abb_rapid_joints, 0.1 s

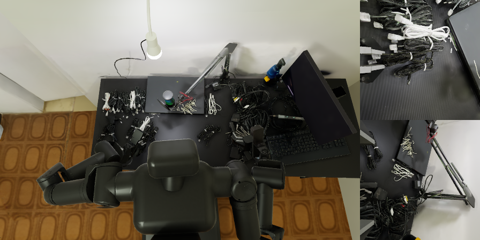R joints 54 -8 -42 -158 -23 48 31, 256 -335 257, 79 20 -58, 26 -97 1, 107. L joints 4 66 -45 -127 56 36 24, 253 193 32, 40 -29 -87, -59 -81 0, 18. Camera -32 -32 1389, 29 0 -96, -4 -100 -1
T_ROB_R: MoveAbsJ [53.8,-8.4,-41.9,-158.5,-22.5,48.0,30.7], vmax, fine, tool0;
T_ROB_R: g_MoveTo 106.6;
T_ROB_L: MoveAbsJ [4.3,66.3,-44.7,-126.6,56.2,35.6,23.6], vmax, fine, tool0;
T_ROB_L: g_MoveTo 17.6;

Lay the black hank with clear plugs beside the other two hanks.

T_ROB_L: MoveAbsJ [5.5,69.3,-43.4,-130.9,59.1,35.6,26.0], vmax, fine, tool0;
T_ROB_L: g_MoveTo 0.0;
